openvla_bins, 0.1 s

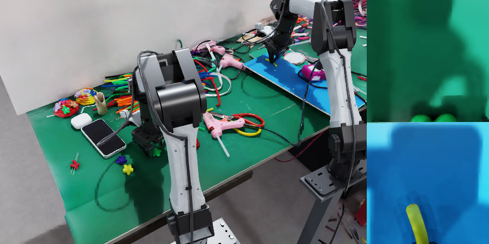R 328 -230 1285, -9 62 78, 79 -43 44, 5. L -82 80 1004, 2 74 67, 68 -50 54, 51. Camera 756, -1 -73 -68

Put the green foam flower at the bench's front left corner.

128 127 128 128 128 128 0 128 128 128 129 128 128 132
